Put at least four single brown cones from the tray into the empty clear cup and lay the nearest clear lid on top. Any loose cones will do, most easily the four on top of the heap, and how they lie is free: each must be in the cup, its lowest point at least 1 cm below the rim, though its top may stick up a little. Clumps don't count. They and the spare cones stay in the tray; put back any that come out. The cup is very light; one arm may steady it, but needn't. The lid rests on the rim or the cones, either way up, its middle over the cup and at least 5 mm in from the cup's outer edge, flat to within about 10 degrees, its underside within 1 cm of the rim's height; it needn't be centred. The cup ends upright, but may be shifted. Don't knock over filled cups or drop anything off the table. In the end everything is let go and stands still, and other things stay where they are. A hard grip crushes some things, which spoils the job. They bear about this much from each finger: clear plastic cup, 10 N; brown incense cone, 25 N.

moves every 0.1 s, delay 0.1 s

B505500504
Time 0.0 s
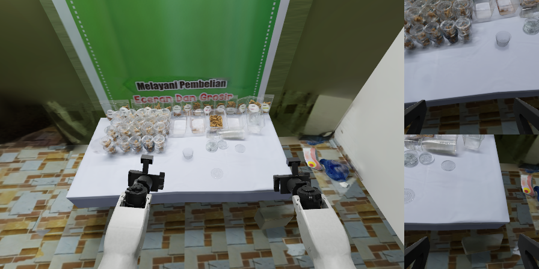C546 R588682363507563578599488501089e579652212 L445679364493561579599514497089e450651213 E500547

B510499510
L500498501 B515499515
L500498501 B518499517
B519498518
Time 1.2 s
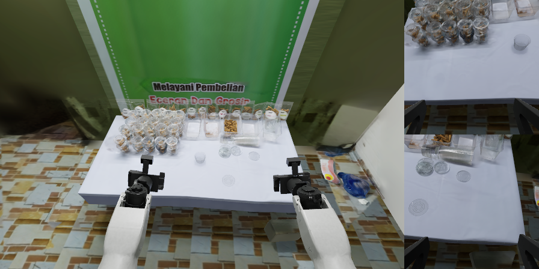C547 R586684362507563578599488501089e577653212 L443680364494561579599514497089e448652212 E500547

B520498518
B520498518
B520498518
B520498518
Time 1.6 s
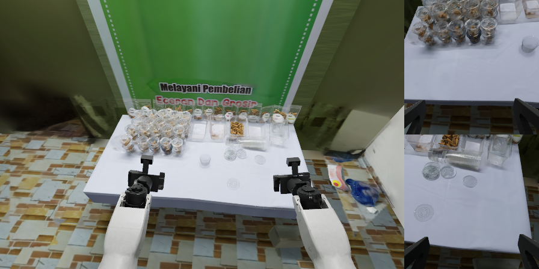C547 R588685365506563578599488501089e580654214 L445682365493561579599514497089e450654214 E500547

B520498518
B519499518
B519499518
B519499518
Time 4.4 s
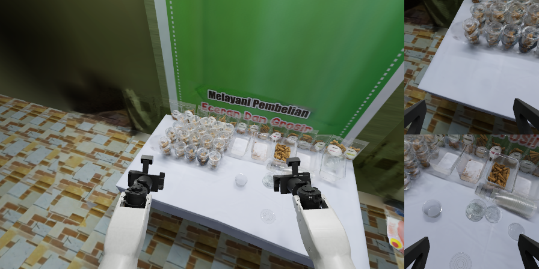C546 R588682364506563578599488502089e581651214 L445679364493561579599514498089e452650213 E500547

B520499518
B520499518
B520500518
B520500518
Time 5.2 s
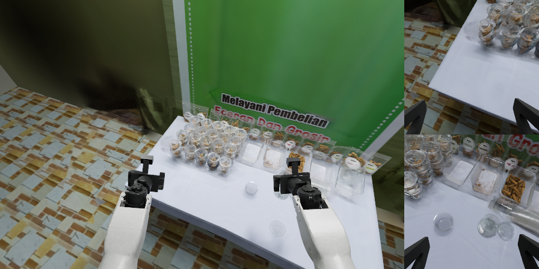C547 R589687361507563578599488501089e581656210 L446684362493561579599514497089e451656210 E500547

B520499518
B520499518
B520499518
B520500518
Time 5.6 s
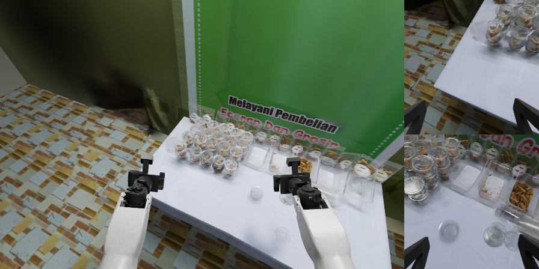C547 R583685368506563578599488501089e575654217 L440681369493561579599514498089e446653217 E500547

B520500518
B520500518
B520499518
B520499518
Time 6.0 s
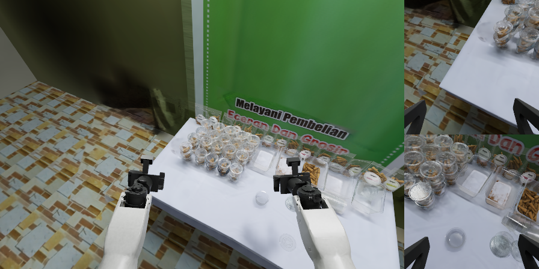C547 R589686366507563578599488501089e581655215 L446683367493561579599514497089e452655215 E500547

B520499518
B520499518
B520499518
B520499518
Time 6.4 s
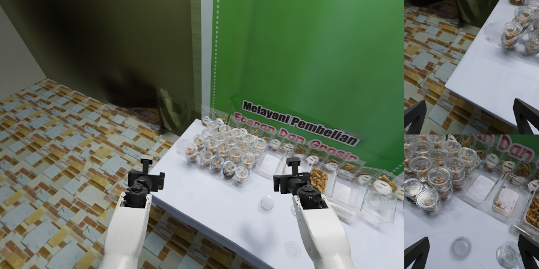C548 R587686361507563578599488500089e577655210 L444683364494561579599514496089e448655212 E500547

B520499518
B520499518
B520499518
B520499518
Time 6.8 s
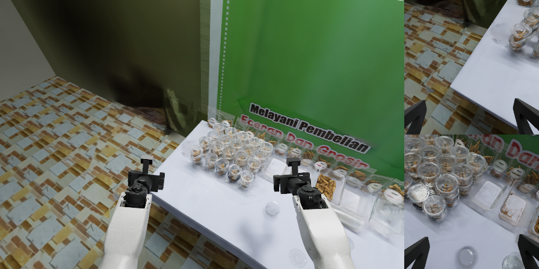C547 R586686364507563578599488501089e577655213 L443683365493561579599514497089e448654213 E500547

B520499517
B520500517
B520500518
B520500518
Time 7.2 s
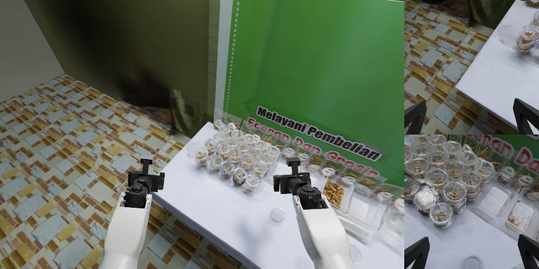C546 R587682363506563578599488501089e579651212 L444679363493561579599514498089e450651212 E500547

B520499518
B520499518
B520499518
B520499518
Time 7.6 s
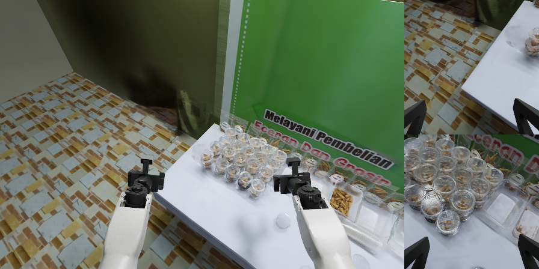C547 R591684362508563578599488499089e580653211 L448681365495561579599514496089e451652213 E500547

B520499518
B520499518
B520499518
B520499518
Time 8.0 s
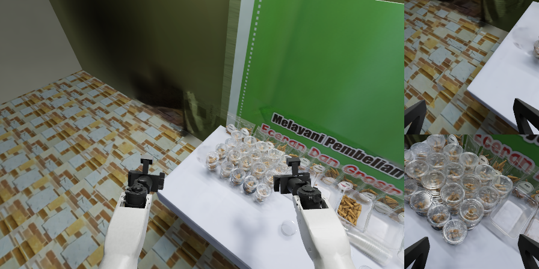C546 R586682365506563578599488501089e578651214 L443678365493561579599514497089e449650214 E500547

B520499518
B521499518
B521499518
B516499512
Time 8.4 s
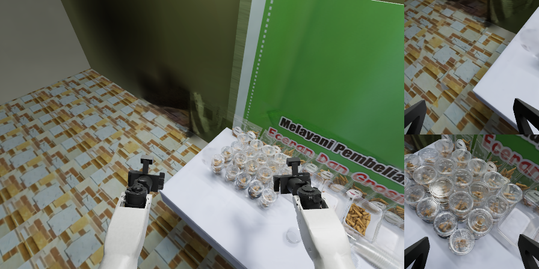C547 R588684363507563578599488501089e580653212 L445680364493561579599514497089e450652213 E500547

B510499507
B505500503
hold
hold
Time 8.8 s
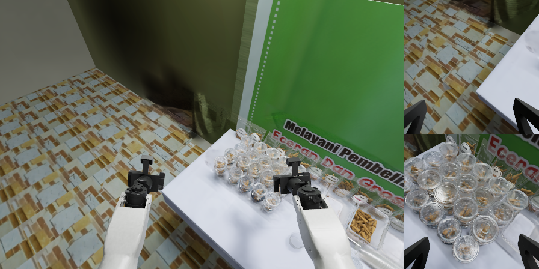C547 R590681367507563578599488500089e581650216 L447678369494561579599514497089e451650217 E499547

hold
E285567
E285567
E318528
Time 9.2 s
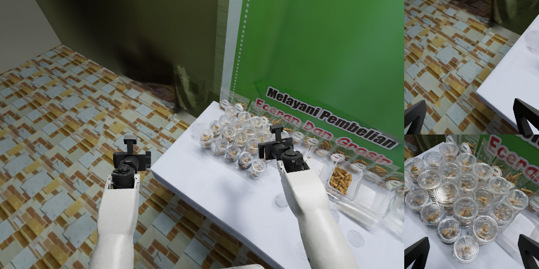C555 R577682368498563578599488512089e586651217 L435679353484561578599514509089e457651202 E494554

E390498
E462499
hold
hold
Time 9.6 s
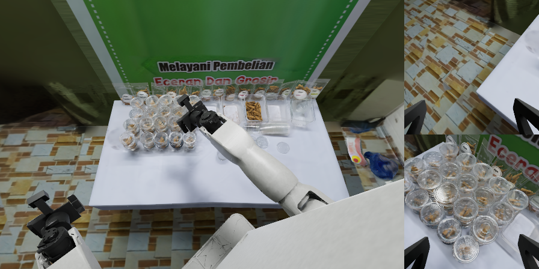C561 R482682376452563562573488568089e578651259 L375679280442561554575514565089e482651172 E457560

R511504504499500499500
R522508508498500498500
R532511513498500498500
R539513516498501497500
R537514514497501496500
R534514512497500497460
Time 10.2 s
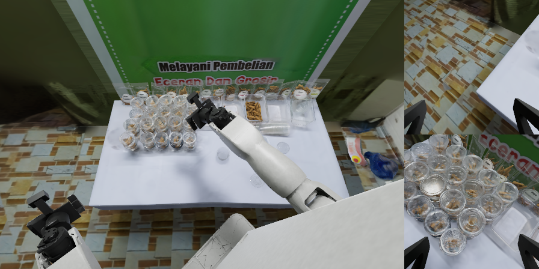C561 R493685381454565560573488568089e584651262 L375679280442561554575514565089e482651172 E457560

R534514512497500497460
R536515513497500497460
R528511510498500497474
R527510510498500498490
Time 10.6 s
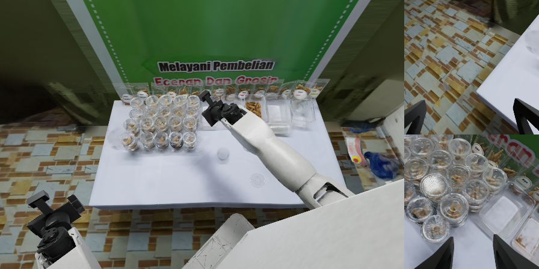C561 R505690385457569558573489568035e590649265 L375679280442561554575514565089e482651172 E457560

R530511511497500498500
R534513512497500497500
R530510512498501497500
R528509511498500498500
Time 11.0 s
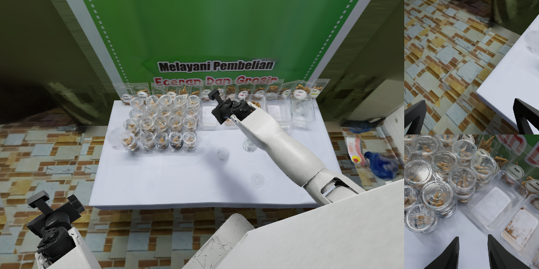C561 R514694388458572555572489568029e595648267 L375679280442561554575514565089e482651172 E457560

R529511511498500498500
R534513512497500497500
R529511510498500497500e518493511
R528509511498500498500e518492512
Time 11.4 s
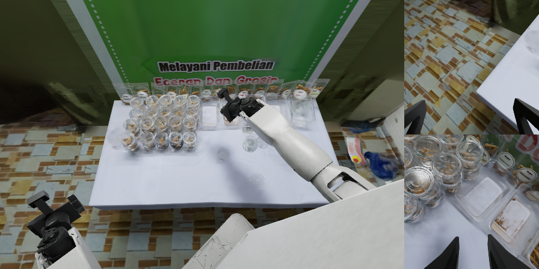C561 R526698393461575553572490568029e601646271 L375679280442561554575514565089e482651172 E457560

R531510513498500498500
R535512514497500497500
R529510511498501497500
R528508511498500497500
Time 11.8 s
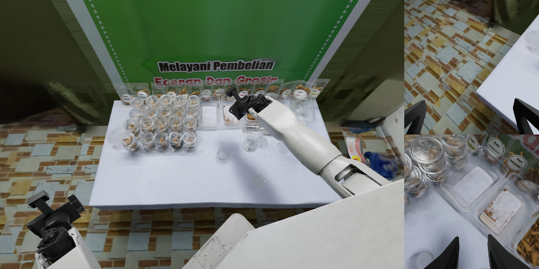C561 R538702398463578550572490569029e607643275 L375679280442561554575514565089e482651172 E457560

R529510511
R534512513497500498500
R530510510498501497500
R528508511498500497500
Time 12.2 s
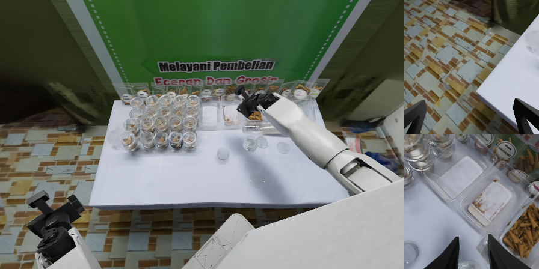C561 R546706401464580548572490569029e611640278 L375679280442561554575514565089e482651172 E457560

R529510511498500498500
R535512514497500497500
R527508511498500498500
R526507513498500498500
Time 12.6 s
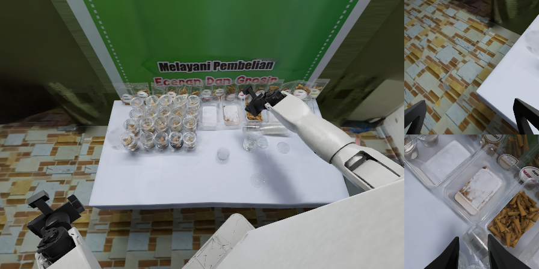C561 R558710405468583545572490569029e615638282 L375679280442561554575514565089e482651172 E457560

R528511513498500498500
R535514515497501497500
R525508512
R522509512499500498500
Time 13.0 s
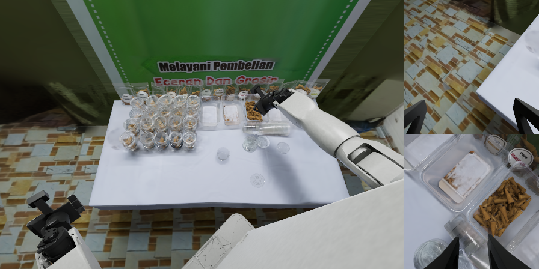C561 R572716409472586542572490569029e617634287 L375679280442561554575514565089e482651172 E457560

R524513513498499499500
R530518514497500498500
R524509512
R519509512499500498500
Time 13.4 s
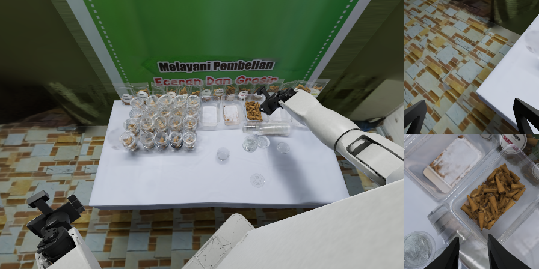C561 R582722412473588539572491569029e617632293 L375679280442561554575514565089e482651172 E457560

R517513511
R519515511499500498500
R513508508
R508506507499500499500
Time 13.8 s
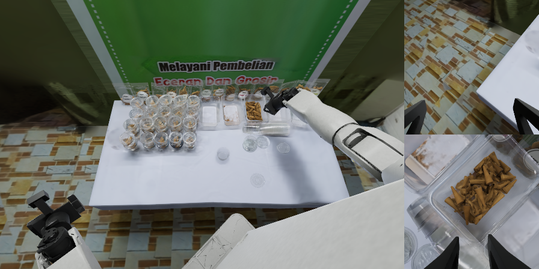C561 R589727415475589538572491569029e615631298 L375679280442561554575514565089e482651172 E457560

R506506506
R508507506499500499500
R508506505
R506505505
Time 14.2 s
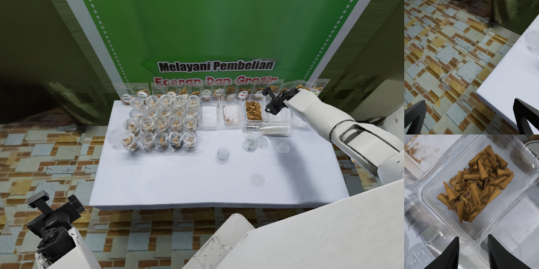C561 R591730417476590537572491569029e613630301 L375679280442561554575514565089e482651172 E457560

R504503505
R504504504499500499500
R504504504
R503503504
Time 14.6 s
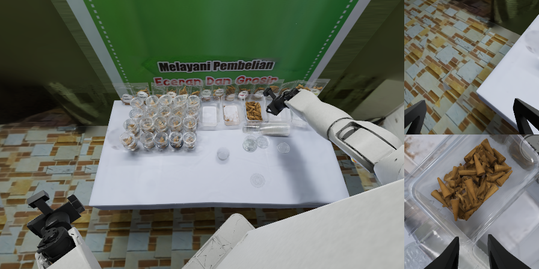C561 R594732417477590536572491569029e611630303 L375679280442561554575514565089e482651172 E457560

R502500504
R501499502
hold
hold
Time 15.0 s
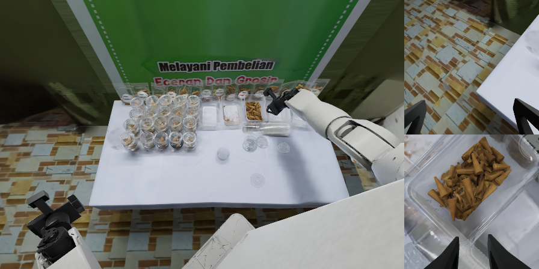C561 R594733418477591536572491569029e609629305 L375679280442561554575514565089e482651172 E457560

hold
R496503508499497498500 L500507500
R493506512498496497500 L500507500
R488504518498496497500 L500511500
R486501521499496498500 L500507500
R488499518500497498500 L500506500
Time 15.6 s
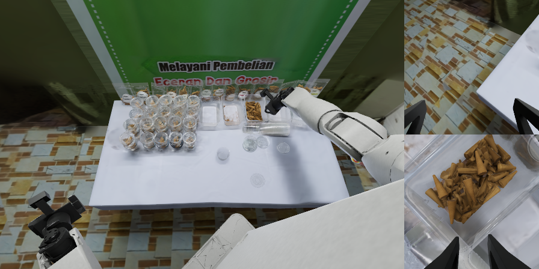C561 R592736421479593531567490574029e602628312 L375681280442561554575514565089e482651172 E457560

R492501515500498499500 L500508500
R491504511499498499500 L500506500
R495506507498499498500 L500505500
R489501507499498499500
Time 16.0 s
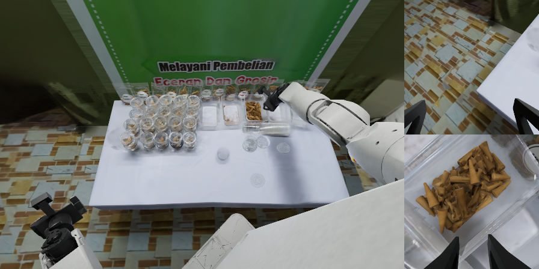C561 R592737426482594530564488576029e592624321 L375684280442561554575514565089e482651172 E457560

R477500510497494498500 L500505501
R485506513498496498500e482507516 L501505501
R489511517499498498500 L501509500
R492518514499498497500 L500513500
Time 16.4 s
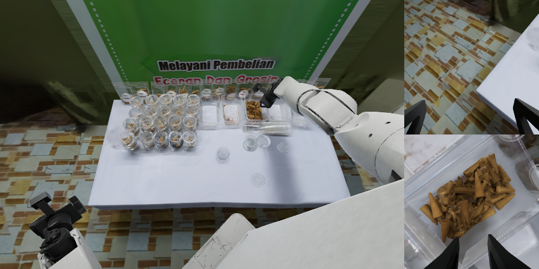C561 R586735430483595526559489580029e584620328 L375682280442561554575514565089e482652172 E457560

R491513511498497498500 L500513500
R489512512498496498500 L500514500
R487511515498496497500 L499511500
R487512514498496498500 L499511501
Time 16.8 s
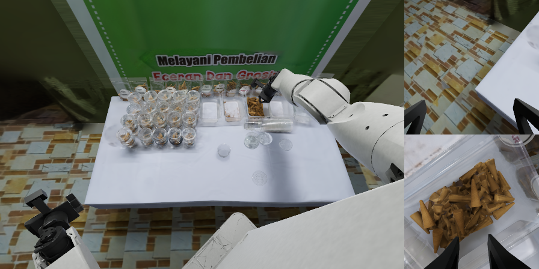C560 R583726439486596523554488583029e578612338 L376673283441561553574515565089e483649176 E457560

R491515510498497499500 L499512501
R496516507498498498500 L499511500
R500514506499499498500 L499511500
R500512504499498498500 L499509500
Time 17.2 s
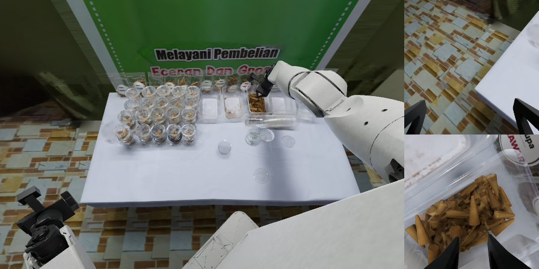C560 R577719442487597520550489586029e574607341 L375666282441561553574515566089e482647175 E457560

R499510504 L498508500
R498509505499498498500 L498507500
R497508505 L499507500
R498506504 L499505500
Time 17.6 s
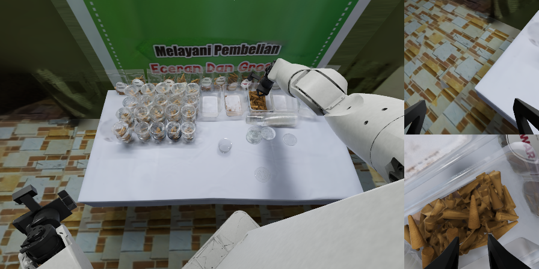C561 R583720441490598517547490587029e578608340 L379664281441561553574515565089e485649174 E457560

R499504502 L499503500
R500502501
hold
hold
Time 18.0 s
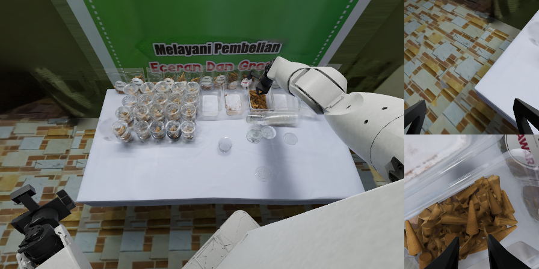C561 R575718444490598518548489587029e570607342 L371663285442561554575515565089e475649177 E457560

R500502500
R500502500 L500502500
R500502500e503504498
R499502500e503504498
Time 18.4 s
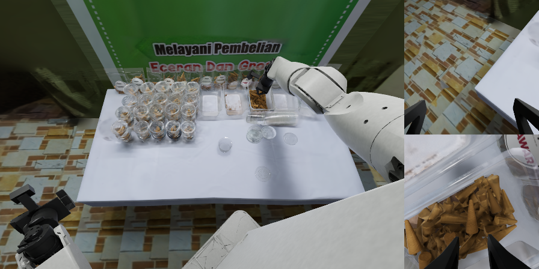C561 R575718443490598518548489587029e570607342 L371663285442561554575515565089e475649177 E457560

R501502500
R502501500
R501502500 L500502500
R500502500
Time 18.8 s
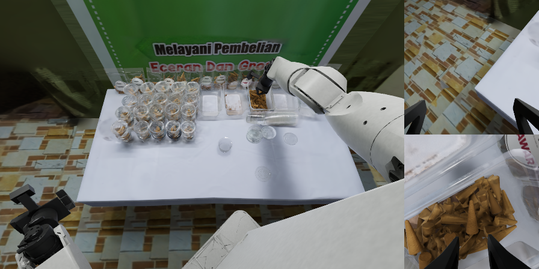C561 R575718443490598518548489587029e570607342 L371663285442561554575515565089e475649177 E457560

R499503500 L500502500
R499503500 L500502500
R499502500
R498501500 L500502500
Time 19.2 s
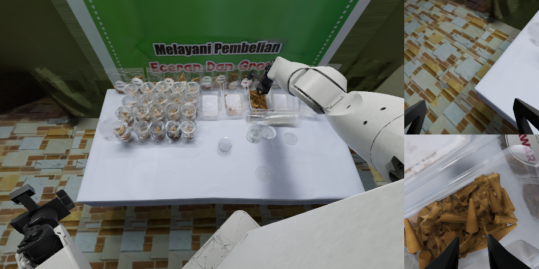C561 R576718443490598517548489587029e570607342 L371663285442561554575515565089e475649177 E457560

R498501501
R499502500
R500502500
R501502500 L500502500
R500502500
R500502500
hold
R499508501
R498514501
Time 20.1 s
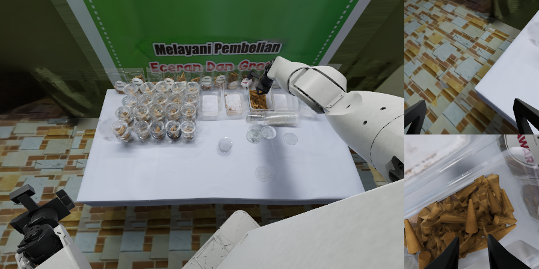C561 R575718443490598518548489587029e570607342 L371663285442561554575515565089e475649177 E457560

R498516501 L500502500
R500516500 L500504500
R499514501 L501503499
R499512501
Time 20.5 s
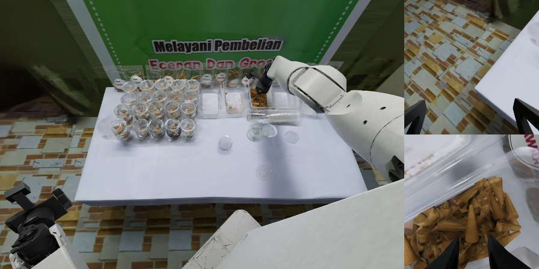C560 R580717443490598518547489587029e575606341 L377658282441561553574515565089e481649175 E457560

R499511501
R499511501
R499508501
R499506500
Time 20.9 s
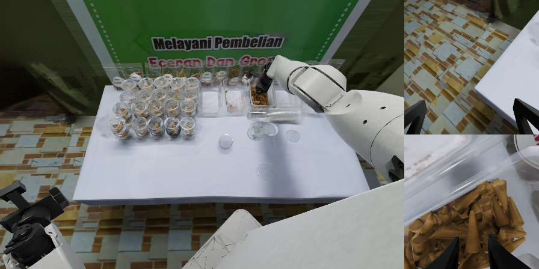C561 R577717440490598518548489587029e572607339 L373656280441561554575515565089e476650173 E457560

R500505500
R500504500
R500503500
R500503499
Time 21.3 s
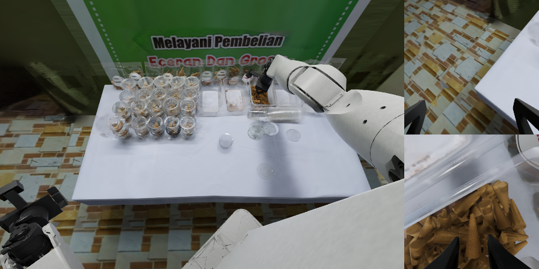C561 R582713442489598518547489588029e578603340 L380650280441561553574515566089e483646174 E457560

R500502499
R501502499500499500495
R501502499500499500495
R501502500500499500492
R503502500500500500492
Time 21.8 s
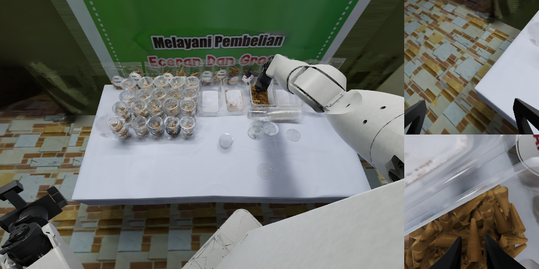C561 R581712442489598518546489588023e578603340 L380650280441561553574515566089e483646174 E457560

R503503499500500500492 L500502500
R501501501500500500493 L500502500
R499501501500500500495 L500502500
L500502500
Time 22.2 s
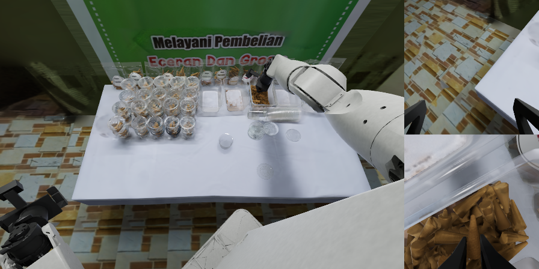C561 R582713442489598517547490588014e579603340 L380650280441561553574515566089e483646174 E457560

R499502500 L500502500
R500503500 L500502500
R500502500500500500506 L500502500
R500502500 L500502500
R499502500 L500502500
R499502500 L500502500
hold
L500502500
R501499501 L500502500
R500494501
R499492500e540519483 L500502500
R499483500e558523477 Le499502500
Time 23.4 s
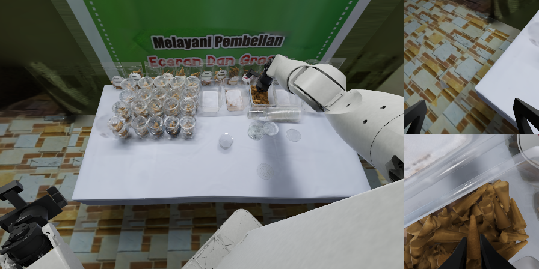C561 R582712442490598517546489588013e580603339 L380650280441561553574515566089e483646174 E457560

R502470499e572521474
R510463494e573513476
R506464486e570510475
R500471486e555507479
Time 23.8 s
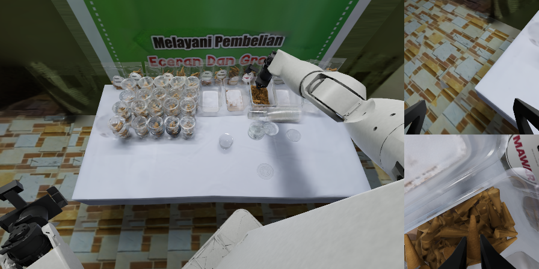C561 R580705443489598518547489588013e594608334 L380650280441561553574514566089e483646174 E457560

R490477475e551508476
R488485471e541508477
R485496464498499500500e534510476
R482503461
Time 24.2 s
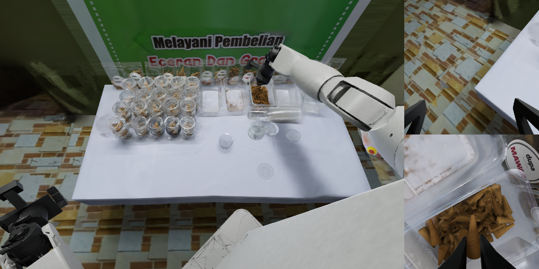C561 R578696439489598519547488588013e609609328 L380650280441561553574514566089e483646174 E457560

R482507461498499500500
R489506473 L500502500
R488506474
R485505471499500500500
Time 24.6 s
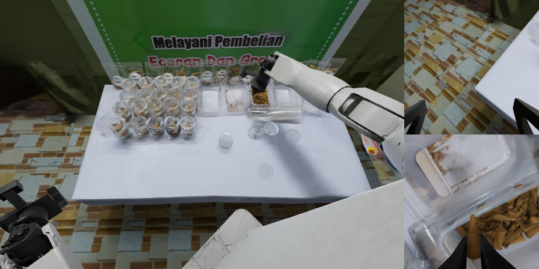C561 R571696424489598516546491589013e618612320 L380650280441561553574514565089e483646174 E457560

R478504466498499501500
R485507472
R486508472
R483506470499500501500
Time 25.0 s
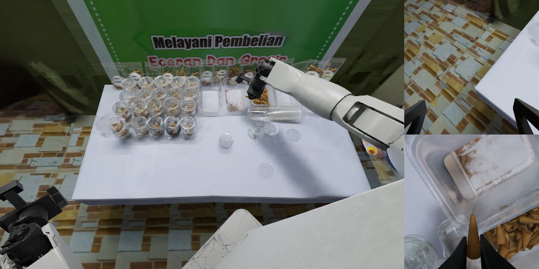C561 R564696415488598515545492589013e621615315 L380650280441561553574514565089e483646174 E457560

R480505465
R484507472
R485507472497500501500
R484505471
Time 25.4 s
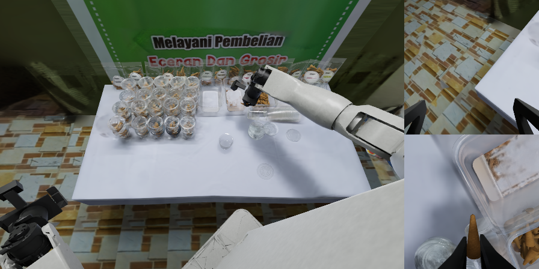C561 R557697404487598513545494589013e623618309 L380650280441561553574514565089e483645174 E457560

R480504466
R484503472e457553446 Le500502501
R484501469497500501500e447562438 L501498499e498507501
R481500466497502502500e442565434 Le498512502
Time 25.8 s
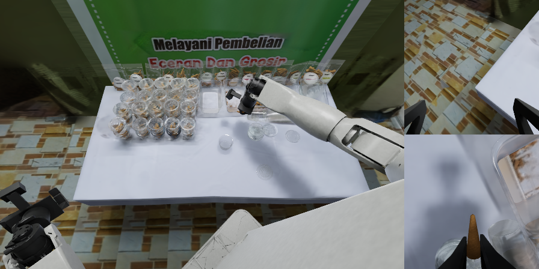C561 R546705395488598513544493589013e612629300 L373656280442561553575514565089e476650173 E457560

R476504454496502501500e441559431 L499505501
R477502455496502502500e448545439 L500505500
R476504449496502501500e451538439
R474505447496502501500e454533439
